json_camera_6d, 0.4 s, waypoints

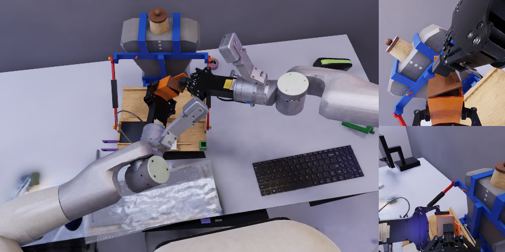R -14 -111 651, -91 -18 37, 33 -85 41, 0. L -72 -95 712, 8 -78 62, 68 50 54, 46. Camera 848, 0 -39 -92
{"right": {"position": [-0.014, -0.111, 0.651], "rotation": [-0.237, -0.495, -0.836, 0.332, -0.850, 0.409], "gripper": 0.000}, "left": {"position": [-0.072, -0.095, 0.712], "rotation": [0.730, -0.382, -0.567, 0.679, 0.497, 0.540], "gripper": 0.046}}

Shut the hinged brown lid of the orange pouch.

{"right": {"position": [-0.014, -0.104, 0.666], "rotation": [-0.094, -0.480, -0.872, 0.336, -0.840, 0.426], "gripper": 0.000}, "left": {"position": [-0.072, -0.095, 0.712], "rotation": [0.730, -0.382, -0.566, 0.679, 0.497, 0.540], "gripper": 0.000}}
